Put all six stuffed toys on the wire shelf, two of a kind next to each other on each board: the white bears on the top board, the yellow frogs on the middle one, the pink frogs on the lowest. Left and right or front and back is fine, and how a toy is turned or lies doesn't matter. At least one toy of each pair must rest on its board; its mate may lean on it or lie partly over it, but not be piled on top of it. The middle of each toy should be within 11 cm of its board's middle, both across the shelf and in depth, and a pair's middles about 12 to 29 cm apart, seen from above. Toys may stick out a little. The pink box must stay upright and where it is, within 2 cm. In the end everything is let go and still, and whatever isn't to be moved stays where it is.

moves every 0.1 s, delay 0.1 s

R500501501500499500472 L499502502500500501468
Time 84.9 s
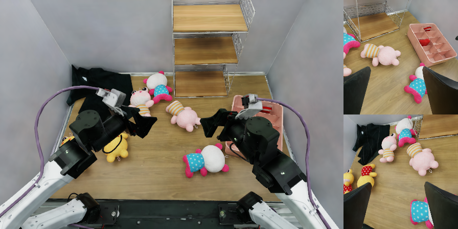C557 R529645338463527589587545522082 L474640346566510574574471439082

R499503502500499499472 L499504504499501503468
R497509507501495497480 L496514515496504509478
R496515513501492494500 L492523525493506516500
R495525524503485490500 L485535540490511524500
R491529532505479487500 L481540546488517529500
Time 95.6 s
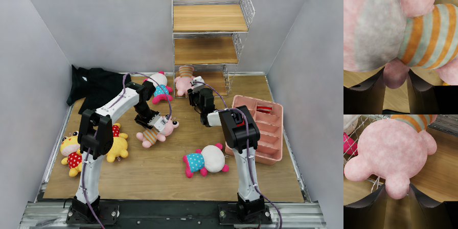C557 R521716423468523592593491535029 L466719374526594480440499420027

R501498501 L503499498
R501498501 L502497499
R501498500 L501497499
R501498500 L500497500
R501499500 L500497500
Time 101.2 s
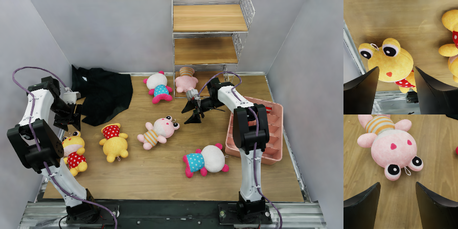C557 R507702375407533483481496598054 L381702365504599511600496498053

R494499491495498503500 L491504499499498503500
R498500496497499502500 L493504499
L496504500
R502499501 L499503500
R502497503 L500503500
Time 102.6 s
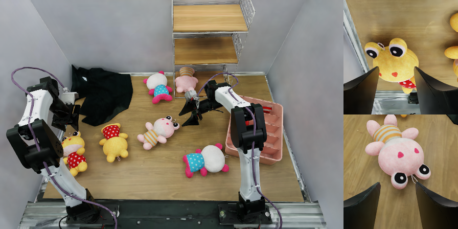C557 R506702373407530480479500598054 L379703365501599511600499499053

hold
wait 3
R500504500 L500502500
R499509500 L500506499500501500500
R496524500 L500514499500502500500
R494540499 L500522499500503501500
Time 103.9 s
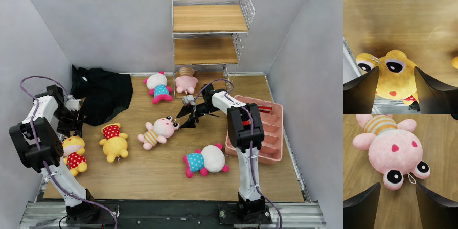C557 R501711374406530481479496598054 L380715363502600509600498498053

R490524492496500498500 L498514507502503501500
R495521493496500498500 L499508505502503501500
R497518493496500497500 L499504504502502501500
R498518491496500497500 L500501502
R499518490495499497500 L500500502
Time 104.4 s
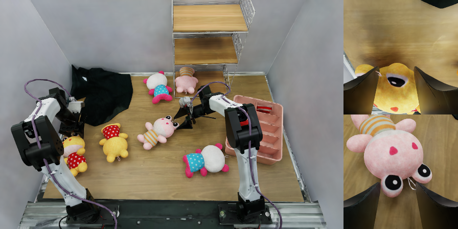C557 R499713375406529482480495598054 L379718364501600510600499497053

R499518489495499497500
R499517489495499497500
R499516490495499497495 L500499501500502500495
R500514492497500497495 L499499501500502500495
R501509496498500498490 L500499501500501500490
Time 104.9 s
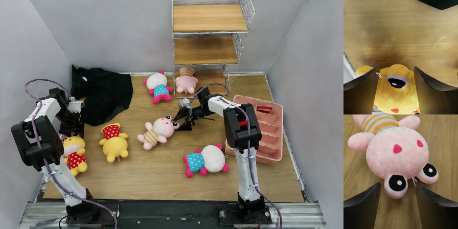C557 R498717372407530480479499598049 L379719365501599510600499496049

R502503499499500499490 L500499501500501500490
R500498503501500500490 L500499501500500500490
R500497503501500501490 L500499500500500500490
R500496504502500501490 L500499500500500500490
R500496503501500501490 L500499500500500500490
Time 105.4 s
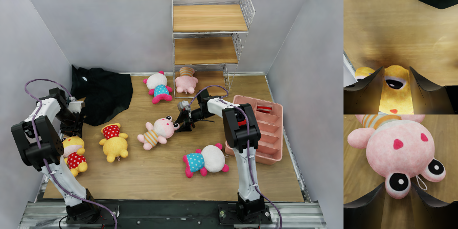C557 R499718371407531480479501598034 L379719365501599510600499496034

R500496503501500501490 L500499500500500500490
R500496503501500501490 L500499500500500500490
R500496503501500501490 L500499500500500500490
R500498502501500501490 L500499500500500500505
R500499501501500501495
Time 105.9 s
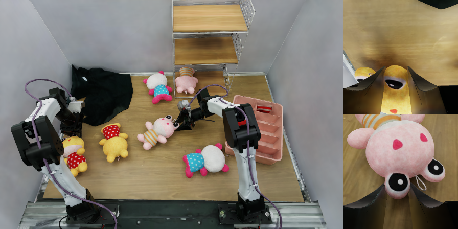C557 R499718372407531480479500598030 L379719365501599510600499496031

R500499501501500500495
R500499500500500500495
R500499500500500500505
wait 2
R500497500500500500490 L500497500500500500490
R500494500 L500495500
R501483501500501500490 L500488501
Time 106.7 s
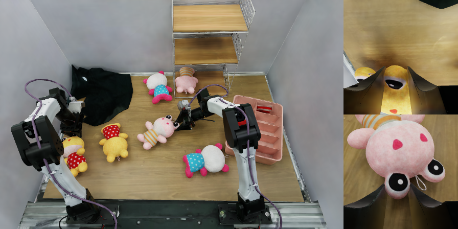C557 R499718372407531480479500598030 L379719364501600510600499496031

R501472503 L500482501501501501490
R501465511501506501490 L503475502502504501490
R502458518501511501490 L505470500502507501490
R502460526501517501490 L512464499503514502490
R503466533501521501490 L519459499504520504490
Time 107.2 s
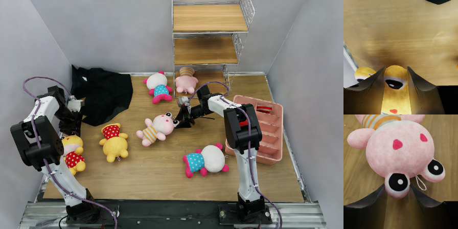C557 R498711374406531485485502599029 L379714364502600508600499492030

R503476537501526501490 L528458499506528505490
R502484538502529501490 L532462499506532505490
R499485533503534501490 L535469496506535505490
R495478532506538502490 L536477492504536505490
R492469525509544504490 L538484488503537505490
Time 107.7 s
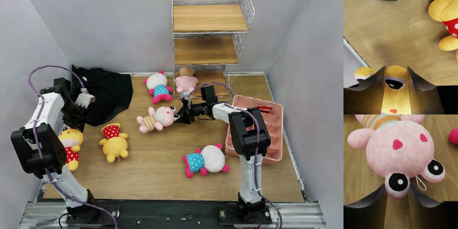C557 R501712381407535513517507598029 L391701365502599516590505456030

R487462518512548506490 L539485490503537505490
R488459507513550507490 L539485491504537505490
R494456503514552508490 L539485492505536506490
R505455500514554509490 L540486492505536506490
R515454498513555509490 L540486492505536506490
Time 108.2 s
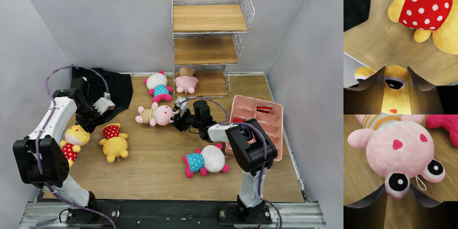C557 R495711375426538556561501579029 L408696362505598518560512421030

R526456495512555509490 L541486493504537506490
R534458492511556509490 L540487492504536506490
R547462491510558509490 L541488491503536506490
R557467489509559509490 L541489489502536506490
R570472492507560508490 L542490489502536507490
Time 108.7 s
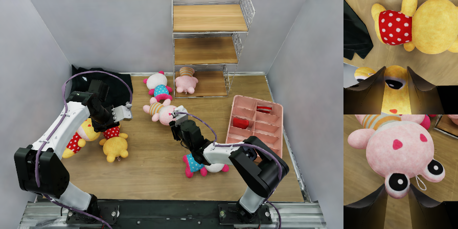C557 R499703367466534588593496538029 L425691360509598520518519403030

R580478494505561507490 L544491490501536507490
R585483505505560506490 L546492490501536507490
R585485513506558505490 L547492492501536506490
R572486530508549505490 L549494493502536506490
R563487544509542505490 L550497494501535506490
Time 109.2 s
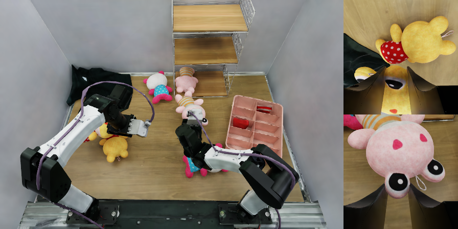C557 R524700370524532591597499475029 L446689354511598516467518407030

R548499555508530503490 L552504492499535506490
R533506559507519502490 L553508491498535506490
R521506563507512502490 L552513489497535506490
R513502567509507503490 L551516486496535506490
R508497571510503504490 L548522482495535505490
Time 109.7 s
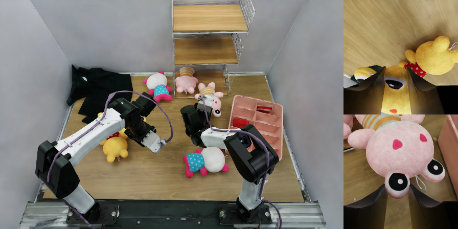C557 R536708390543533584590496456029 L464693349509599508433512427030

R506497572510502504490 L545527479494534505490
R506497566510501503490 L539532476493532504490
R506496561509501503490 L536536473491530503490
R506495551508501502490 L527537476492525501490
R506492545508502502490 L519537477492520500490
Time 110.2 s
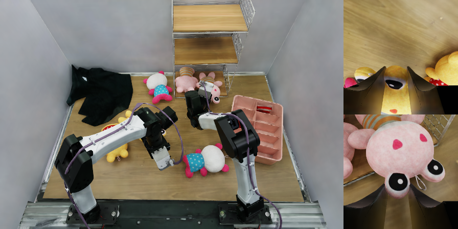C557 R538713414542532585590499456029 L478704341503600498409502458030

R508495535507502502490 L511535482493514500490
R510497526506502501490 L508532486495509499490
R512499518505502501490 L507528490496506499490
R514501513505503500490 L505525492497504499490
R513501510505503500490 L505520493497503499490
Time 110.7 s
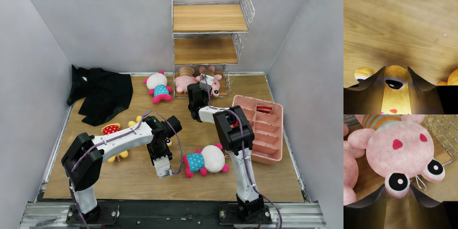C557 R539715423541530586590501457029 L480713338501600493405499468030

R512501507504503500490 L504517493498502499490
R510500505504503500490 L503514492497502499490
R510500504503503500490 L502511492497501499490
R509500503503503500490 L502509491497501500490
R509500503503503501490 L501509491497501500490
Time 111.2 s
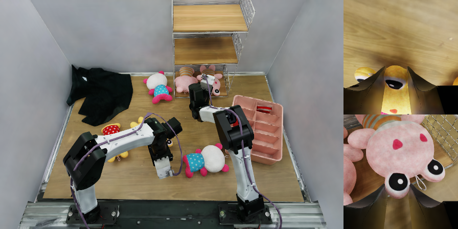C557 R540715424541529587590501457029 L481715338503600494405501469030

R509499503503503501490 L500509491497501500490
R509499502503503501490 L500509491497501500490
R508499502503503500490 L500508492
R506499501502503500490 L501505495
R504499500 L502502498
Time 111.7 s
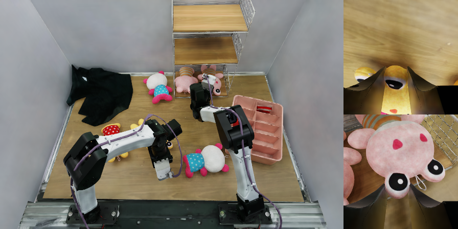C557 R542715425541528587590503456029 L481717336502600492405500470030

R503499498
R503499498
R502499498
R502499499
hold
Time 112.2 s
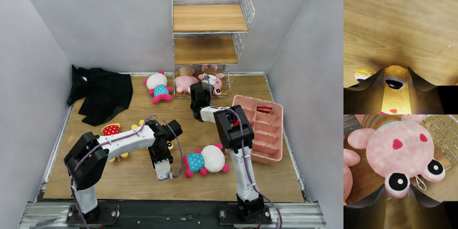C557 R542715425542527586589503455029 L481717336503600491405500470030

hold
hold
hold
hold
hold
R499500500500500500526 L499500500500500500525
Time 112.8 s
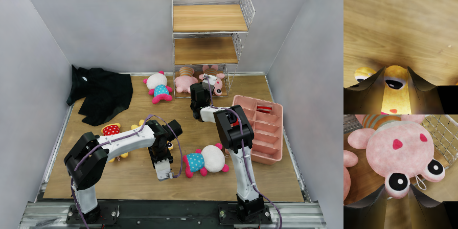C557 R543715425543527586589502454029 L481717336503600491405500470030

R499500500500500500526 L499500500500500500525
R499499500500500501521 L499500500500500500520
hold
hold
hold
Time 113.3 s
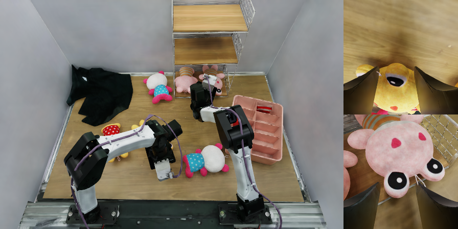C557 R543715425544527586589503454054 L481717336503600491405500470054

hold
L500498500
L500495500
L499488501
L499481501
L499473502
L501465503
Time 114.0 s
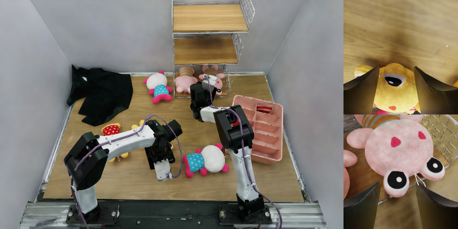C557 R543716425544528586589502454054 L480716335501599490405498470054

L500462504
R499498501 L498460504501499498500
R497498498 L490459509500495496500
R496497496 L483458515499492494500
R492496485 L469453525497485489500
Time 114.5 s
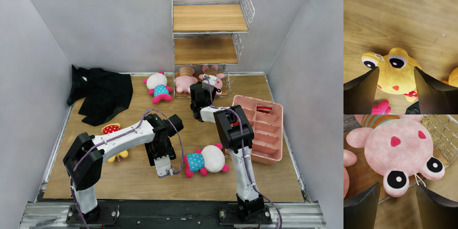C557 R543716425544528585589502454054 L480707337503599490405499468054

R490494474 L458449533496479485500
R481490454500498500500 L447449540496473481500
R471478443502497500500 L443451542496469477500
R458465436504493501500 L449462547495466475500
R450459434504490502500 L458472552495465474500
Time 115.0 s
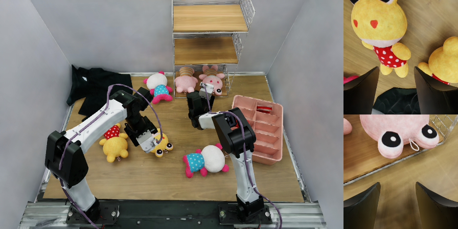C557 R536718408540533586591497459054 L458694356525596490425513435054

R446461433503487502500 L479484560494464473500
R446467431501485501500 L495497566492462473500
R448475428498484499500 L509508571490461472500
R451481426496483498500 L516509576492460470500
R454484423495482498500 L519505581494458469500
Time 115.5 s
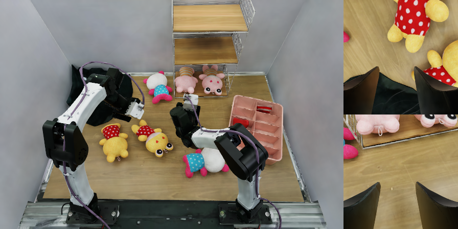C557 R510704382516532593598501482054 L452696380552585500467519407054

R458486421495481497500 L518502586496457468500
R461490419495480497500 L517501588497456467500
R464493418495479497500 L518501589498457466500
R467502419495479497500 L517499586499458466500
R470509421494479496500 L515495586501460467500
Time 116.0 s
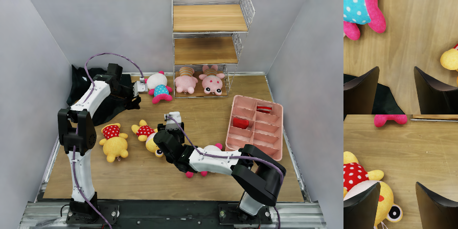C557 R489696352487536592599502513054 L457707407569569524523511403054

R477515434495483496500 L512489576503466471500
R483518446495486496500 L509484566505471474500
R493516465496491497500 L505477551506480480500
R499512478497495498500 L502473540508486485500
R503509488498497498500 L499473530508491490500
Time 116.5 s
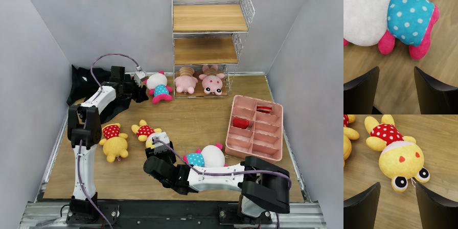C557 R480700333471541587595501531054 L461711424572553545554497416054

R504507492 L497475523508494494500
R504507493 L496479519507496496500
R504506493 L495481517507497497500
R504506493 L495481517507497497500
R504505494 L495483515506497498500
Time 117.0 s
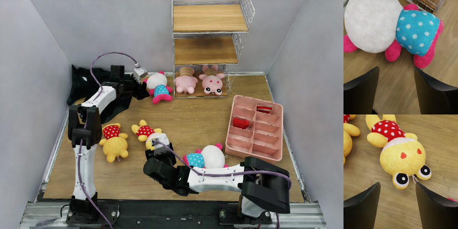C557 R480701332471542586595500532054 L461708427572549548557497418054

R502502497 L496489510504498499500
L498496504
hold
L501503499
L501504499
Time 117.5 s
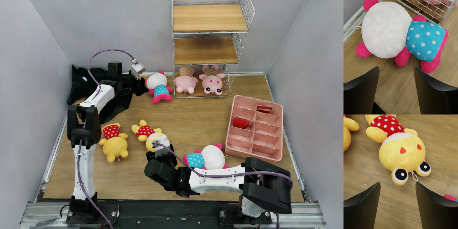C557 R481701331470543585594500533054 L460704430572546552558500419054

L500504499
L501502499
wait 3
R499504501 L500504499
R499509503500501501500 L502509499
R498525507500502501500 L506524498500501500500
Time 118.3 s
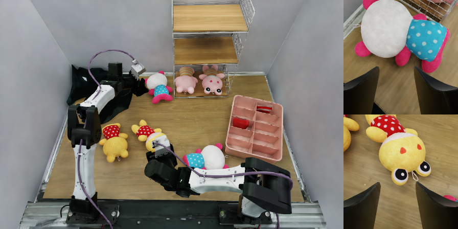C557 R481702331470542585594500533054 L460705430572546552559500419054

R497540512500504501500 L509540498
R495545518500504500500 L514547501
R493541522500503501500 L519549502
R492523524501503504500 L521536503
R491511522502502505500 L520520504
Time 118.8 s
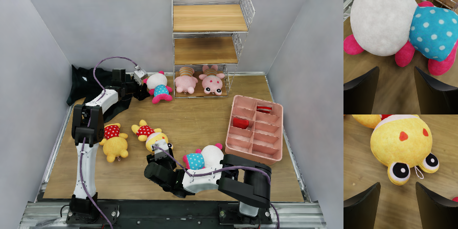C557 R480716335473544586595500530054 L463721430571549550559498419054

R493505515502501503500 L514502506503501498500
R494503510 L509495506503500498500
R496502508 L506497503
R497502508 L506498501
R498503507 L505498501
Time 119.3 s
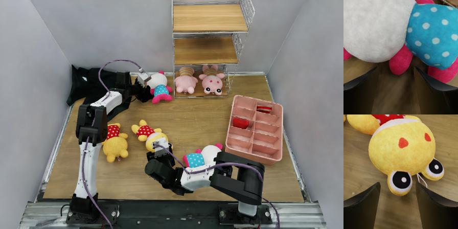C557 R479716336472543586595502530054 L465721432572547551559498419054

R498503507 L505499501
R498503507501500499495 L505499500501501500495
R497499505501500500495 L505500500501501500495
R496496504501500501490 L504501499500501500490
R495495502501500502490 L502500500500501500490
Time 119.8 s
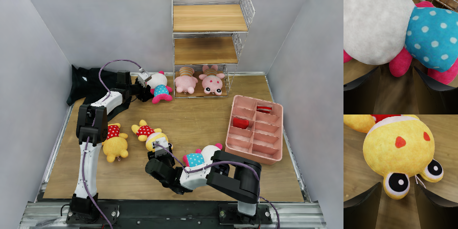C557 R479718338473543586595500530047 L466721432572546551558499419047

R497496501500500502490 L500500500500500500490
R499499500500500501490 L499499500500500500490
R501500499500500500490 L499499500500500500490
R501500499500500500490 L499500500500500500490
R501500500500500500490 L499499500500500500490
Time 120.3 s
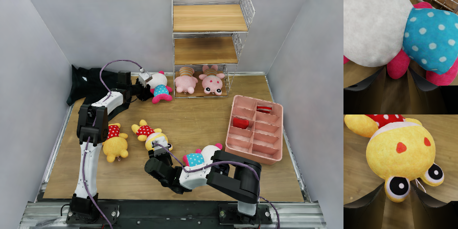C557 R478717338472542586595501530033 L466721432572546551558499419028

R501500500500500500490 L499499500500500500490
R501500499500500500490 L499499500500500500490
R501500499500500500505 L499500500500500500490
R501500500 L499499500500500500490
R501500500 L499500500500500500490
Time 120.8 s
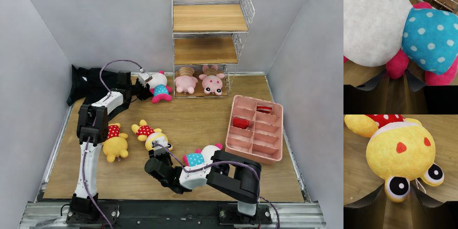C557 R478717338472542586595501530031 L466721432572546551558499419020

L499499500500500500495
L499499500500500500495
L499499500500500500495
L499499500500500500505
L499499500
hold
R501498499500500500490 L500500500500500500490
R501495500 L500499500
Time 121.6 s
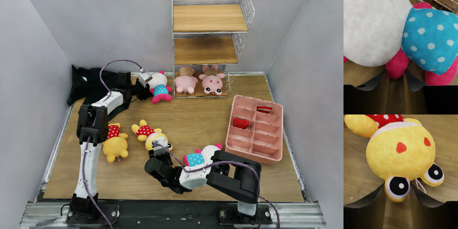C557 R478717338472542586595501530031 L466721432572546551558499419019

R502481501 L500500500
R503467502501502500490 L500500500
R512445510503508501490
R519429518506513503490
R534419529509520503490
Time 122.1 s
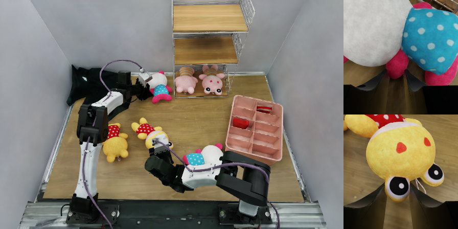C557 R479706340473541587596502529030 L466721432572546551558499419019

R548419535511525502490
R558423538511528500490
R562426538510529500490
R563426538510530500490 L500497500
R563426537510530500490 L500493500
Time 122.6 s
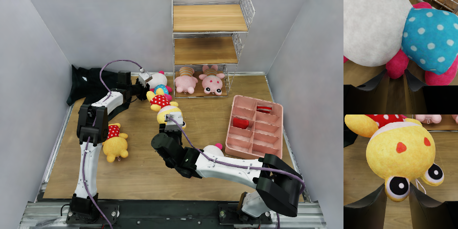C557 R496677355498528596600507500030 L466721432572546551558499419019

R561427539509530500490 L497482496500502500490
R560430541509529500490 L495470493500504500490
R548445547507525499490 L486466472501514500490
R535462552505520498490 L479462451501524499490
R514487559501513495490 L476466425502533497490
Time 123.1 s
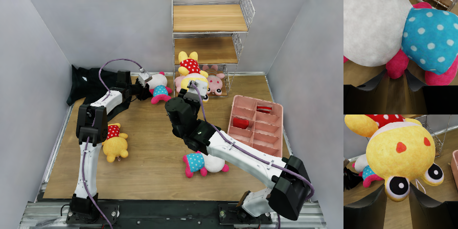C557 R516650376531515594593517467030 L463717425577548542549498413019

R499502564498506494490 L479473408502538495490
R491505567498502496490 L496483395501540495490
R487500568 L513490388500541494490
R486495564 L534492387499542494490
R486494560502497500490 L547490388499542494490
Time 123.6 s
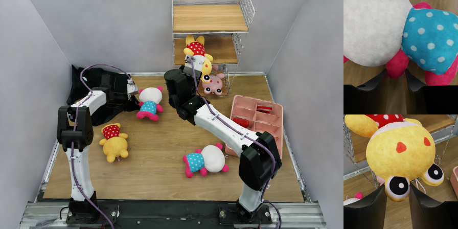C557 R515653402537516592591512461030 L458715393587548508510498400019

R487496551501497500490 L560489395500543495490
R488499544501497499490 L564488398499544496490
R489502533 L553495415499538497490
R490505525 L539501430498531498490
R490507517 L520510455498519498490
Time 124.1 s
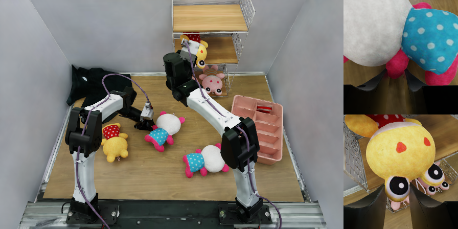C557 R513653417536514592592513463030 L478715365582549469464502407019

R490508512 L508518472497511498490
R492507507 L500521482495505499490
R494505505 L498522483493503500490
R495502504 L497516484493501500490
R496500502 L497511485493501500490
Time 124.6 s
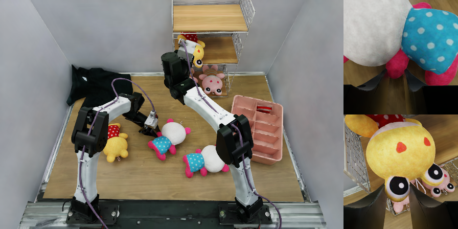C557 R511656420535515592592513463030 L481719362580549464456506410019

R496500502 L497508485493500500490
R496500502 L497507485493500501490
R496500502 L497507485493500501490
R496500502 L497507484492500501490
R496500501 L497505487493500501490
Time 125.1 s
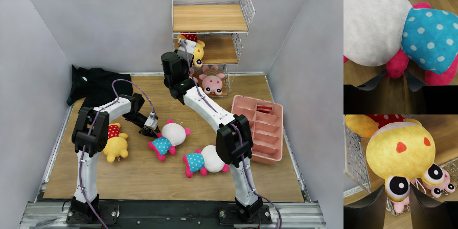C557 R511655420535514593592513463030 L480720361579548463456505410019

R497501500 L498503490494500500490
R498501500 L499502492495500500490
R499501500 L500501494497500500490
L501500497
hold
